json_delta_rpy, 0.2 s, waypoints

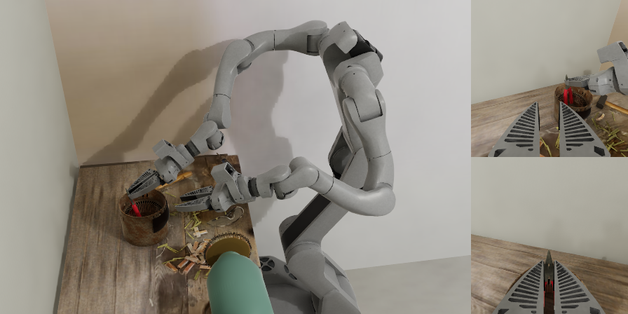R 726 143 184, 84 29 -47, 33 -95 0, 17. L 554 298 253, 86 -29 -41, -32 -95 -1, 39. Camera 521 1570 1289, -8 -82 -56, -99 10 0

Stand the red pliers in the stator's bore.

{"right": {"position": {"x": -1.9, "y": 1.2, "z": -30.3}, "rotation": {"roll": 0.0, "pitch": 0.2, "yaw": 0.1}, "grip": 0.00}, "left": {"position": {"x": 0.0, "y": -0.1, "z": 0.0}, "rotation": {"roll": 0.1, "pitch": 0.0, "yaw": 0.1}, "grip": 0.33}}
